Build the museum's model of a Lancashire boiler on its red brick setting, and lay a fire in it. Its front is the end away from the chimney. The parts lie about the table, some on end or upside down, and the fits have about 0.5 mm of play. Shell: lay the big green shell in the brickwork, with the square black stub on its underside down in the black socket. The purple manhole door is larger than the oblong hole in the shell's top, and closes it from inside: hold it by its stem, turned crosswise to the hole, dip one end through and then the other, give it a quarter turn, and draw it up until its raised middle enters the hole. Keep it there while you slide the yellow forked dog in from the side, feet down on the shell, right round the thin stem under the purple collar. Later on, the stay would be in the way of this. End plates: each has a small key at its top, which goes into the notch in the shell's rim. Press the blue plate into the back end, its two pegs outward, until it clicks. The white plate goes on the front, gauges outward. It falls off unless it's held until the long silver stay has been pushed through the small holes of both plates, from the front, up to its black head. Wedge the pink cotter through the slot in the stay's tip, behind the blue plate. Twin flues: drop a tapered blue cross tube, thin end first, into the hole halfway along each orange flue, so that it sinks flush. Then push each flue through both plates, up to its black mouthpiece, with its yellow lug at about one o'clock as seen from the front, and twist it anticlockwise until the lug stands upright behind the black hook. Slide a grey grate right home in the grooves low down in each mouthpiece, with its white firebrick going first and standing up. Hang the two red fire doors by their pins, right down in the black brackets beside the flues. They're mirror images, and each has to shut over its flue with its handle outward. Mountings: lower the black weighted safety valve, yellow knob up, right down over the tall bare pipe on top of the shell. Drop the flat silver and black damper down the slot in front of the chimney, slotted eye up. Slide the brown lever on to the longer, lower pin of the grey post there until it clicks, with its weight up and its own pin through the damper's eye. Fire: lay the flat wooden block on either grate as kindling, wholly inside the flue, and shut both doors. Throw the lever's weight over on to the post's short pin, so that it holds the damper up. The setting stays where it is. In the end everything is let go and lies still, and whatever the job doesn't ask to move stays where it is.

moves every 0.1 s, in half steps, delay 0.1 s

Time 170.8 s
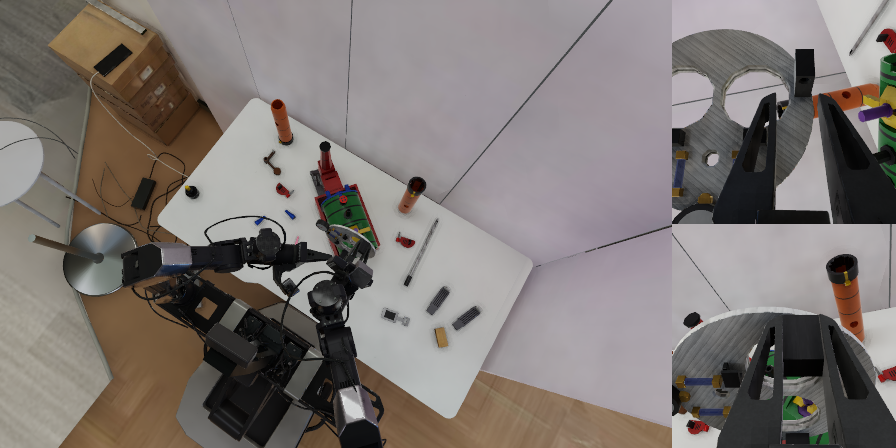C575 R519730297546518587581530450020 L496754292594534500466594499024

hold
hold
R510504500498496507490 L488488507494498502514
R520508500495492514490 L477478512490494503514
R539520496491490524490 L461460531472484503508
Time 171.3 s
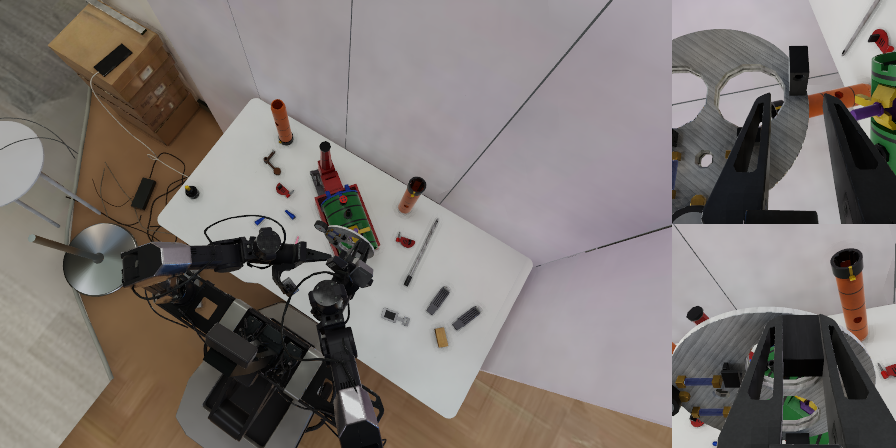C575 R518731297543521588582531452020 L494755292593537499463593497033

R550532493485486533490 L452444543458478501500
R555542484481486541490 L444444552450472500500
R557542476480490547490 L444448552446468500500
R549542479482492553490 L449454545446468500500
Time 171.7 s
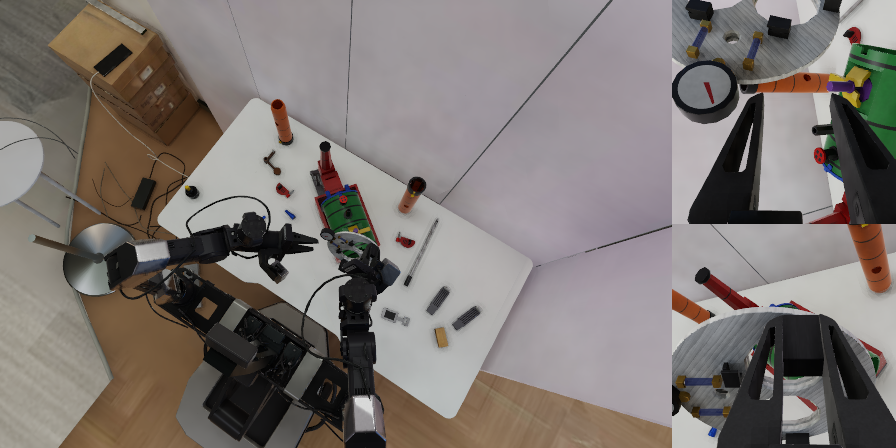C575 R525738295524540589577547458020 L485748300591540502463585462037

R544542485484496559490 L455454540446468498500
R543540518491498559490 L469460533442470493500
R543540545497502557490 L483462527443470490500
R538536552501504542490 L503474520443472487500
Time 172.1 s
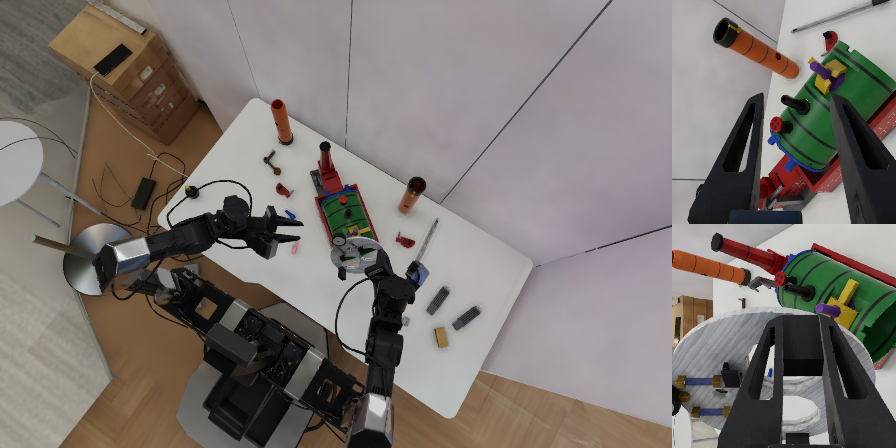C575 R531744295500550586555572458020 L478741307591541505477561424037

R530530545502504526490 L519480516442476486500
R517516527502502513490 L532484509443480483500
R510506517 L538488507441482481500
R505504506 L540488500443484480500
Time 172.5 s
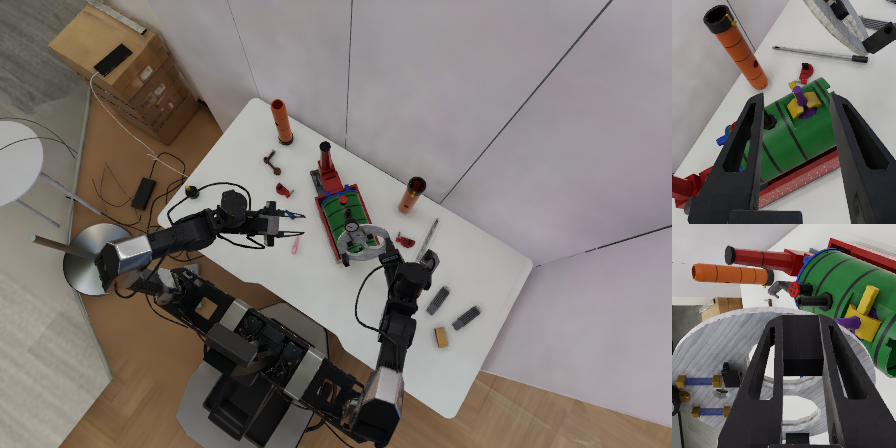C575 R536749302493549587542580458020 L481736309594533505497524403037

R502502503 L539488499443486480500
L539490496441490481500
L539492496440490482500
L537492493443494483500
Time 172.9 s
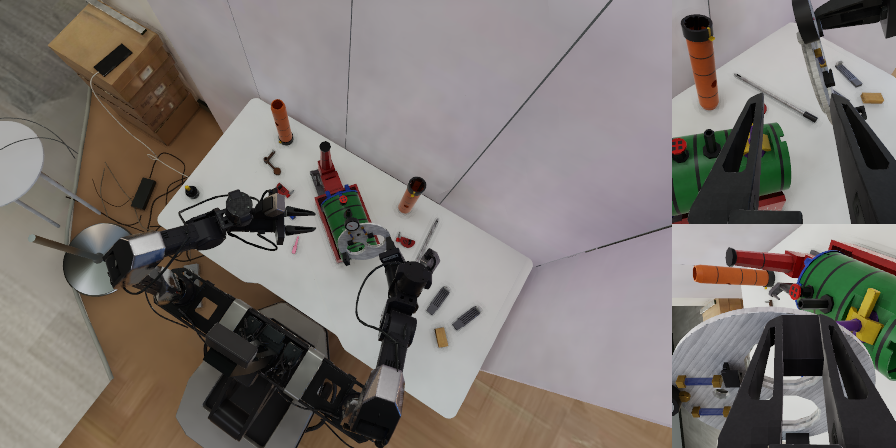C575 R536749303493549587542581458020 L488733310598521504508480402037

L534492492445496483500
L536500495468498491500
L542506496490500497500
L530500497
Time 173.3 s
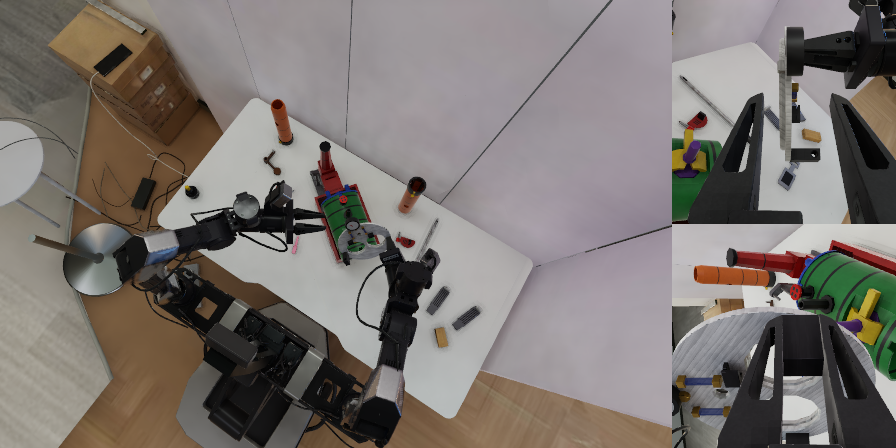C575 R536749303493549587542581458020 L494732310599513502508452413037

L516492498
L506490498
L503490498
L502494496
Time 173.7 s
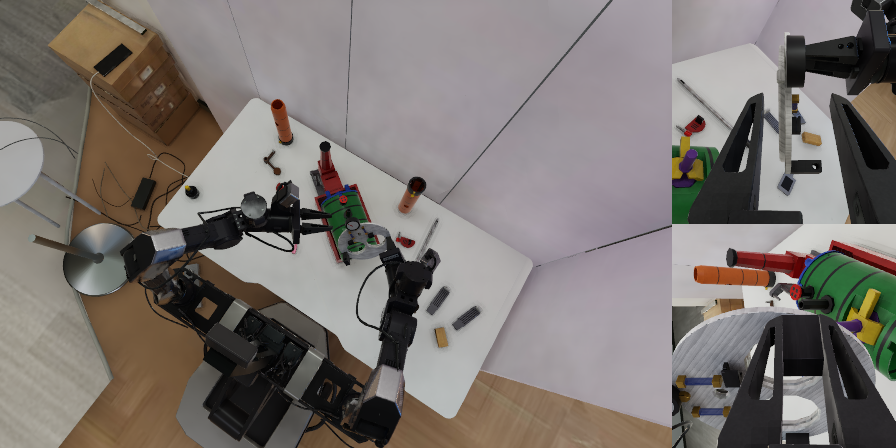C575 R536749303493549587542581458020 L497732310599513502508452413037

L502494499
L502496499
L502496499
L500496497
L500496497
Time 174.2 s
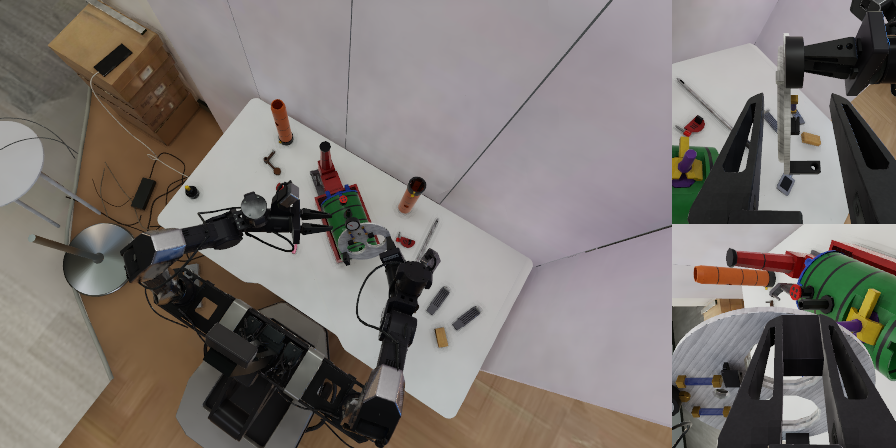C575 R536749303493549587541581458020 L497732310599513502508451413037

hold
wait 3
L520506500500500497500
L536510501
L533514501
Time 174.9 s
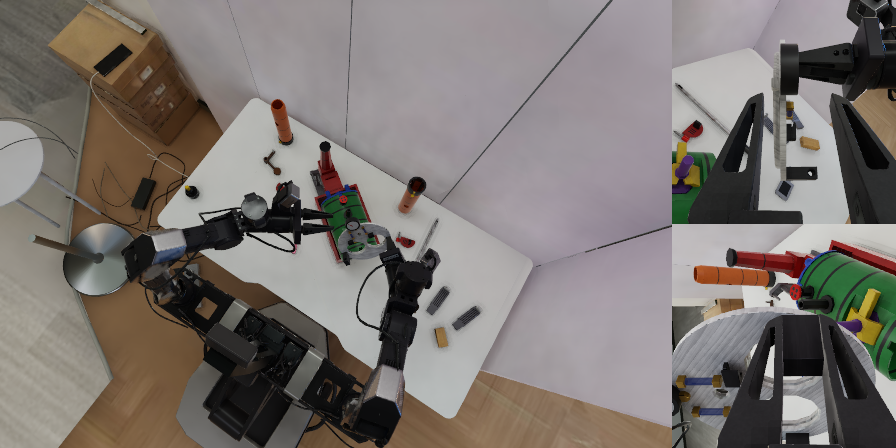C575 R536749303493549587541581458020 L499731309599511503508452413037

L530516500
L527508500
L527506500
L523508501
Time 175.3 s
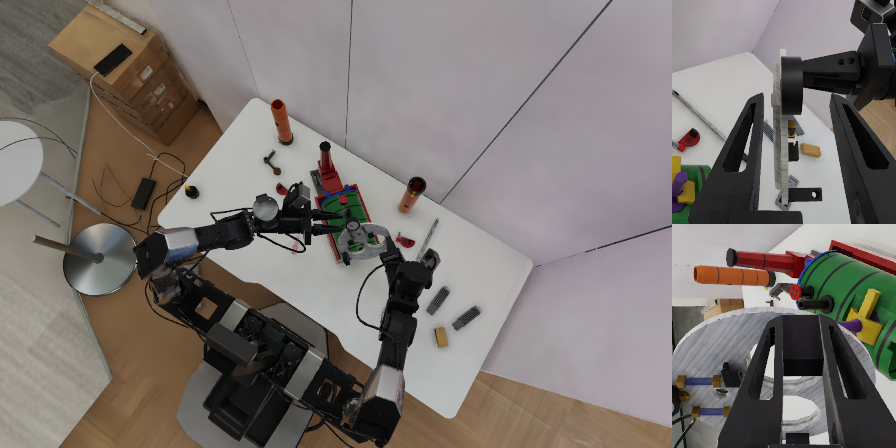C575 R536749303493549587541581458020 L505732309599511502507452413037

L516508501
L514506499
L516504501
L517506500
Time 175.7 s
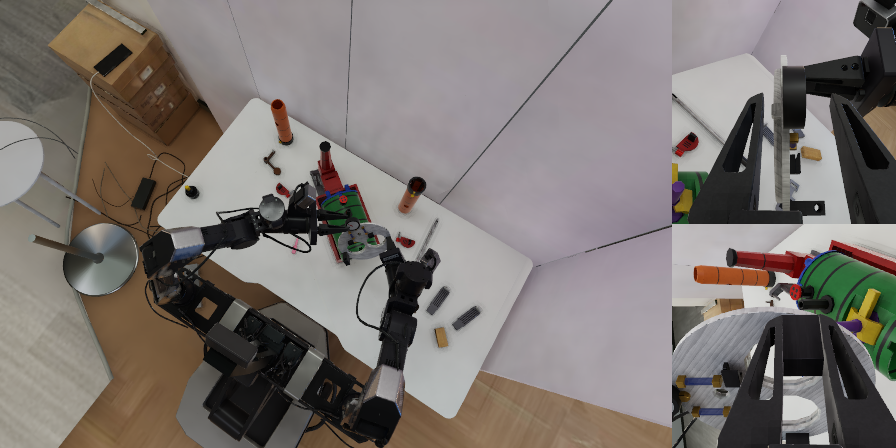C575 R536749303493549587541581458020 L508733309599511502507452413037

L518506501
L513506501
L506506501
L500504500
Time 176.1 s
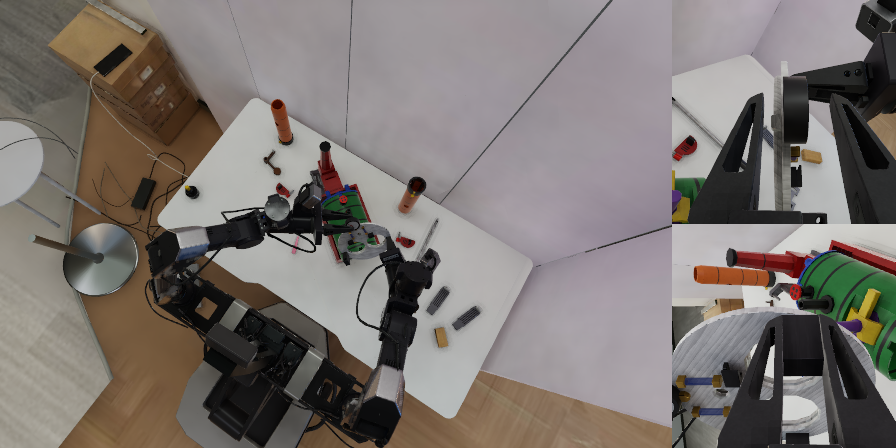C575 R536749303493549587541581458020 L510733310599511502507452413037

hold
hold
L500502500500500500462
L500502500500500500462
L500502500500500500476
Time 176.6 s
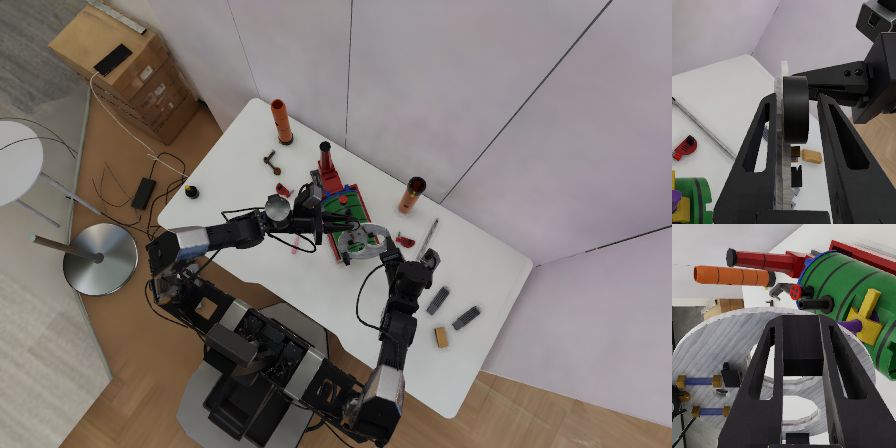C575 R536749303492549587541581458020 L510733310599511503508452413018

L502502499500500500489
L502502499500500500489
L500500497500500500489
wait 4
R500500500500500500514
R500500500500500500514
R500500500500500500512
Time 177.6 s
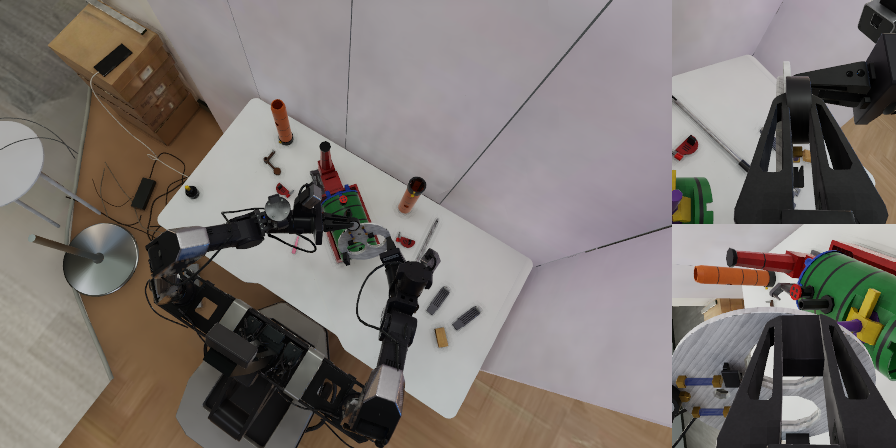C575 R536749303492549587541581458025 L510734309599511503508451413012

L499498506
L498498507
L499498506
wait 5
R499496498
R499494498
R488492487
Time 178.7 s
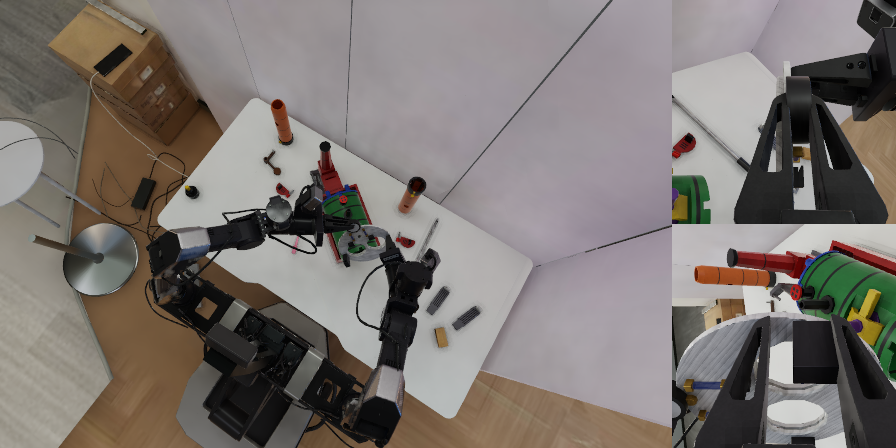C575 R536749303492549587541581458032 L511734309599512502508451413012

R478492474
R471492467
R468494467
R471494471
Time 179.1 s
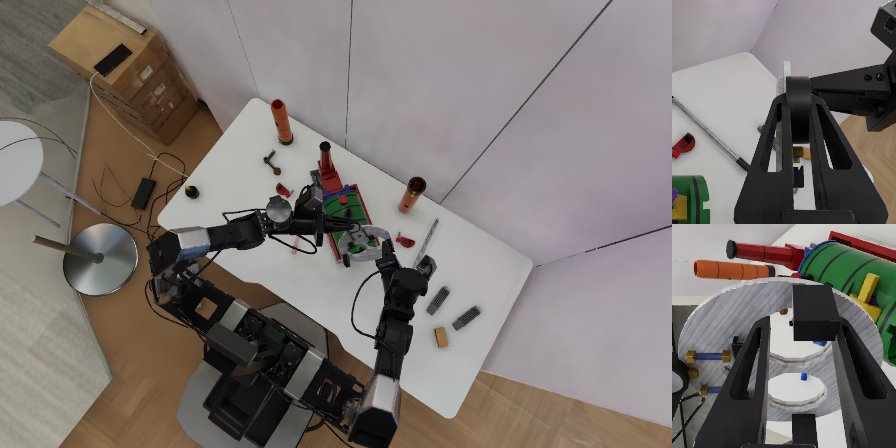C575 R533748298493549587541581458032 L511734309599512502507451413012

R473496473
R485502483
R491508492
R499506498
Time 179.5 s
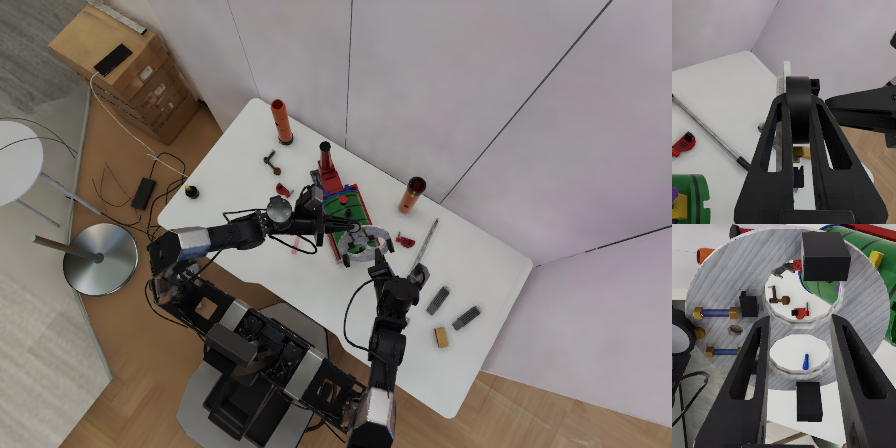C575 R529747294492548587541581459032 L511734309599512502508451413012

R497506500
hold
hold
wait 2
R506504488496500498516
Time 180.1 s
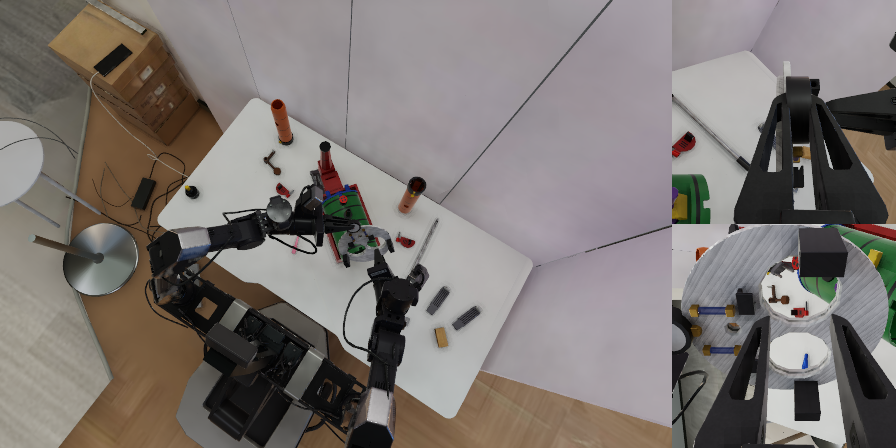C575 R529748294492548587541581459032 L511734309599512502508451413012

R512504476493498498516
R525534457484496495509
R537560445479494488500
R545598457475494483500
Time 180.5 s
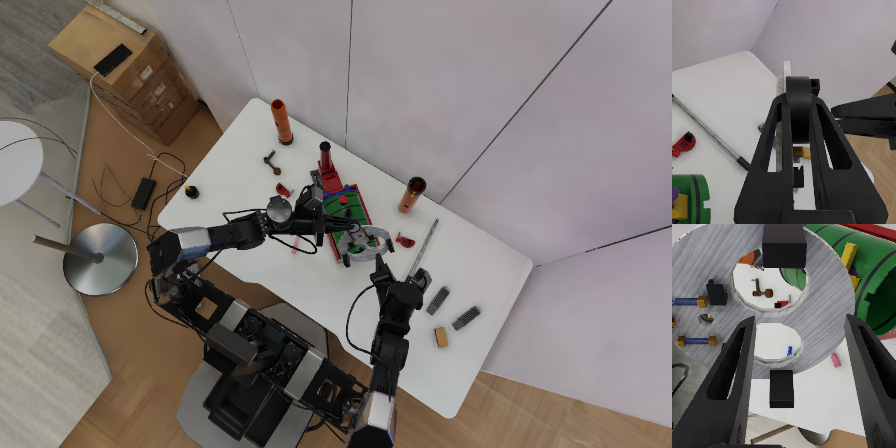C575 R531752289492554584546576455047 L511734309599512502508451413012

R549618472475492479500
R550628490479492475500
R549626499484494472500
R546620498487494469500
